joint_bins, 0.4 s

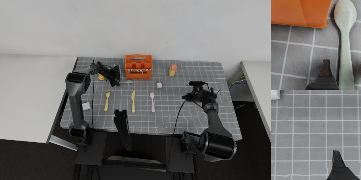R joints -11 66 -36 8 39 -18, 252 -324 139, 42 1 -91, 5 -100 1, 34. L joints -5 125 -76 -42 46 102, 410 155 18, 8 -49 -87, -99 -16 1, 48. Camera -165 -7 941, 49 3 -87, 7 -100 1

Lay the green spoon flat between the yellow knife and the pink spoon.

128 128 128 128 128 128 85 128 129 129 128 126 128 15
